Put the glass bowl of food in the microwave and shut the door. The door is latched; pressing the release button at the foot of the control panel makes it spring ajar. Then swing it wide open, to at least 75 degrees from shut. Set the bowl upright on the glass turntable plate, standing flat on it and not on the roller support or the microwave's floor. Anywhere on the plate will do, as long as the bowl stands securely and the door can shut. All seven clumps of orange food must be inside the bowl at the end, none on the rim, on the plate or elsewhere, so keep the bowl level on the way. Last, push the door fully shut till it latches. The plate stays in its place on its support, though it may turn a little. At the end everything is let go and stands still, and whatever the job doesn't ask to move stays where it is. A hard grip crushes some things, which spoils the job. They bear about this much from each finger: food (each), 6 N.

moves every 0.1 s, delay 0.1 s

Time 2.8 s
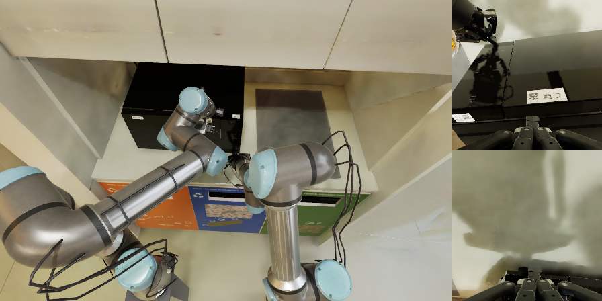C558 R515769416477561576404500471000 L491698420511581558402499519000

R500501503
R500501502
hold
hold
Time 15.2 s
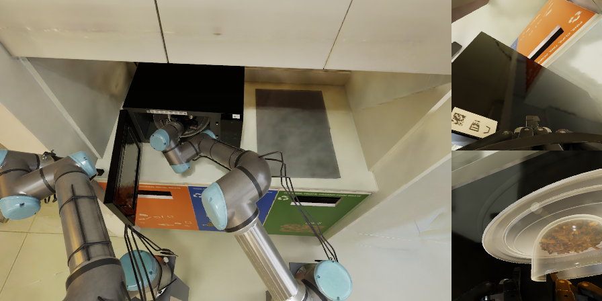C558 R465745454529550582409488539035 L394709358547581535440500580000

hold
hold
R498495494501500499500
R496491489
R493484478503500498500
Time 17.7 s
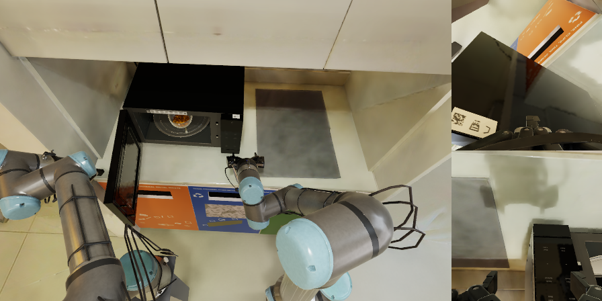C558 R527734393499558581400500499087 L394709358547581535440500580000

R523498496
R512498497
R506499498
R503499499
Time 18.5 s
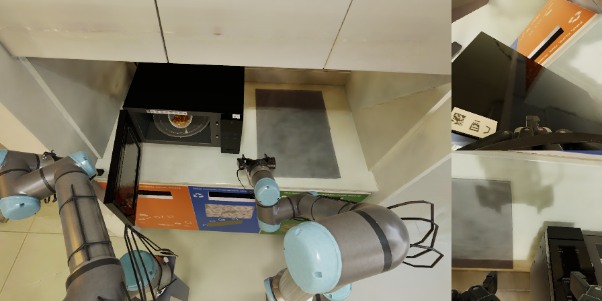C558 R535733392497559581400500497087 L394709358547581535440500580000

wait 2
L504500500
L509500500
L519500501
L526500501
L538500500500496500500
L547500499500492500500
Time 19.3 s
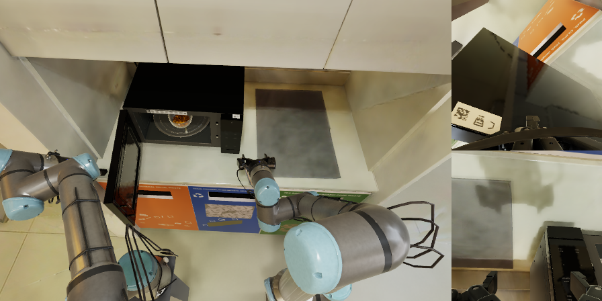C558 R535733392497559581400500497087 L398709358547581535440500580000

L563500500500486500500
L576500502500482500500
L588501509501479500500
L596501515501477500500
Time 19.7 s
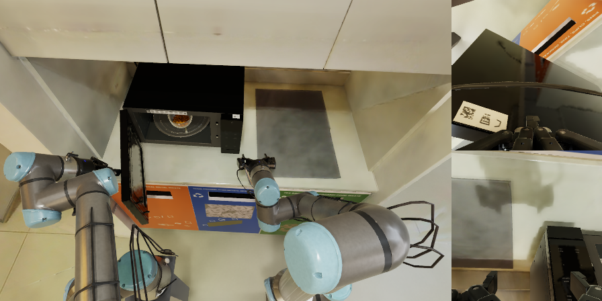C558 R535733392497559581400500497087 L412709358543581539432500574000

L600500524501475499500
L601499532502475499500
L601498543502474499500
L601497551502474498500
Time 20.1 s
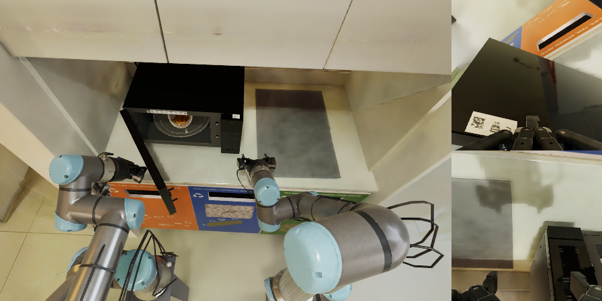C558 R535733392497559581400500497087 L435710362534582546420500560000

L598497561502474498500
L594497567503474498500
L586497575502475499500
L579497580502476499500
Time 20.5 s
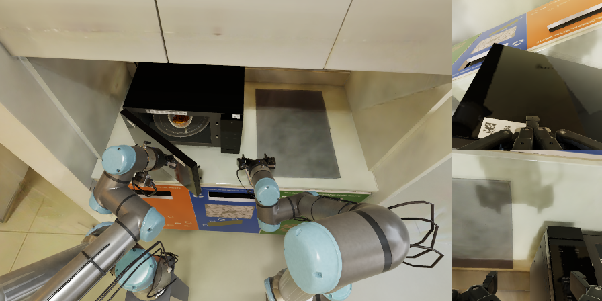C558 R535733392497559581400500497087 L458710376524582553409500541000

L568498580501478500500
L558499578501480500500
L545500569501484500500
L534500561501487500500
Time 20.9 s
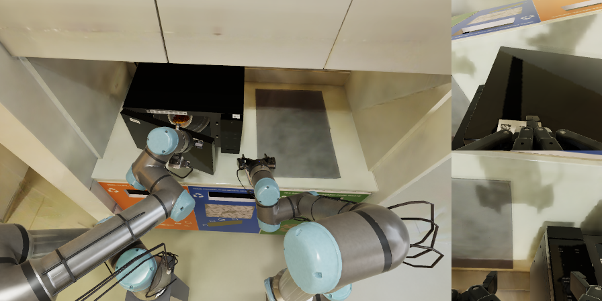C558 R535733392497559581400500497087 L475709394513581557403500523000

L525500553501491500500
L518500547500494500500
L512500540500497500500
L509500534
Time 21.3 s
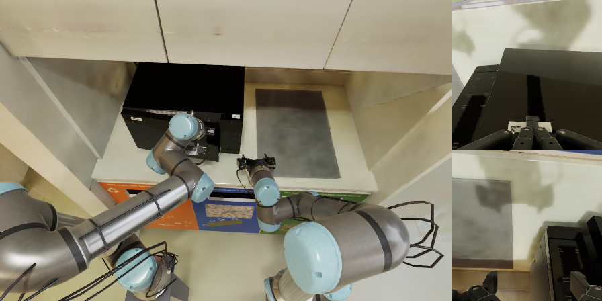C558 R535733392497559581400500497087 L482710407508581558401500515000

L506500527
L504500521
L503499518
L502499515
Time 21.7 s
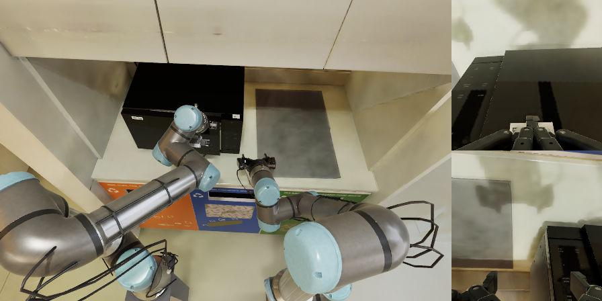C558 R535733392497559581400500497087 L484710414508581558401500514000

L502499511
L501499507
L501499504
L501499503
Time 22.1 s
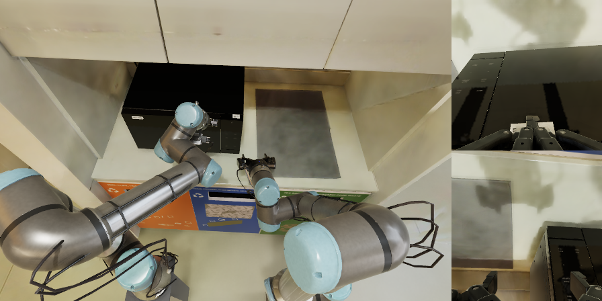C558 R535733392497559581400500497087 L484710416508581558401500514000

L501499502
L500499502
L500499502
L500499502
L500499502
L500498502
L500499502
L500499502
L500499502
L499495497501500500540
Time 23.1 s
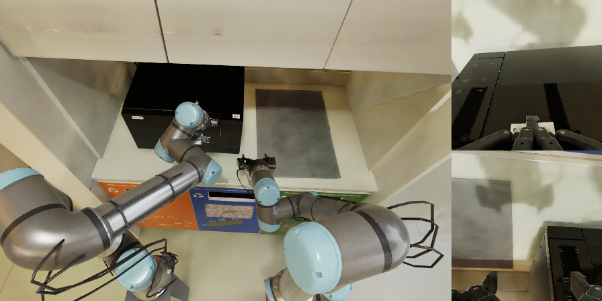C558 R535733392497559581400500497087 L484710416508581558401500514000

L498491492500500500540
L496480478500500500540
L494471465498500500540
L492463455498500500540
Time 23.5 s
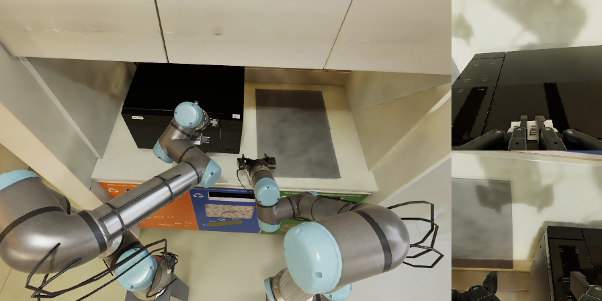C558 R535733392497559581400500497087 L484708415508581558401500514022

L490458448497499500540
L491463454498499500540
L492470462498500500540
L494479475499500500537
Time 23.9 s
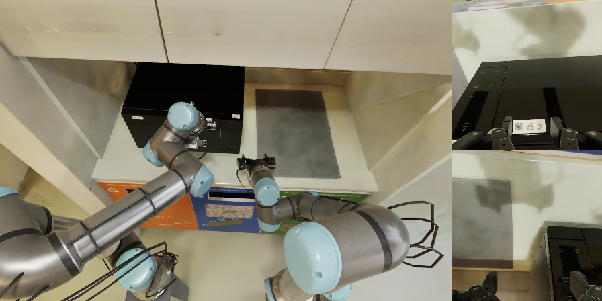C558 R535733392497559581400500497087 L482699403508583556401500514058

L496487485500500500522
L498492492500500500510
L499496496500500500508
L500497499
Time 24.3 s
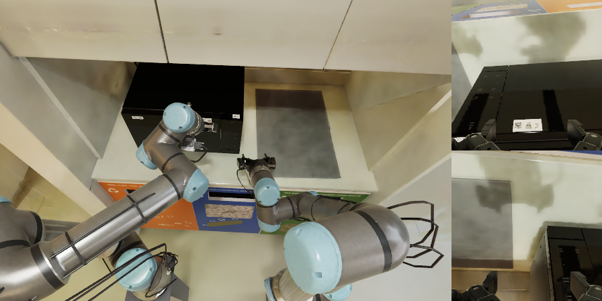C558 R535733392497559581400500497087 L481695398508583555401500514087

hold
hold
hold
hold
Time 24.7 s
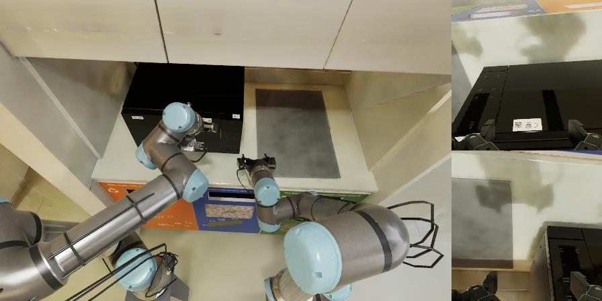C558 R535733392497559581400500497087 L481695398508583555401500514088

hold
hold
hold
hold
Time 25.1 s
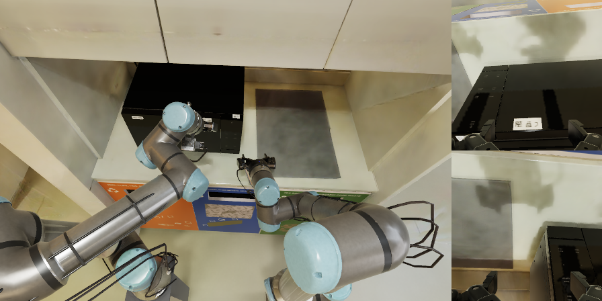C558 R535733392497559581400500497087 L481694398508583555401500514088

hold
hold
hold
hold
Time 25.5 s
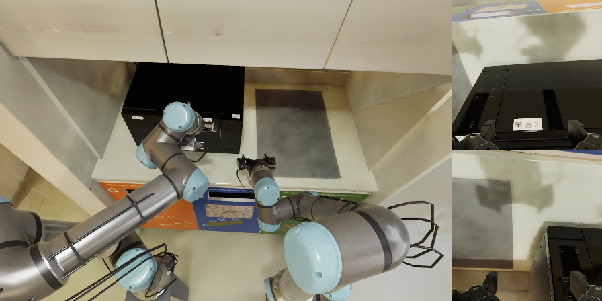C558 R535733392497559581400500497087 L481694398508583555401500514088

hold
hold
hold
hold
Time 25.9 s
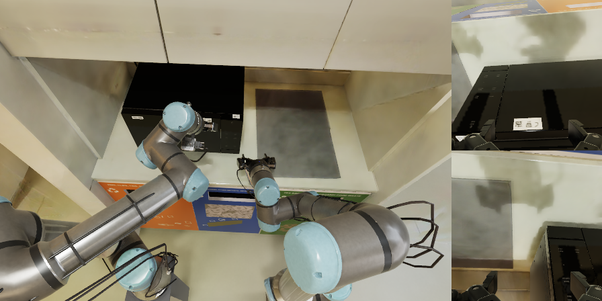C558 R535733392497559581400500497087 L481694398508583555401500514088

done
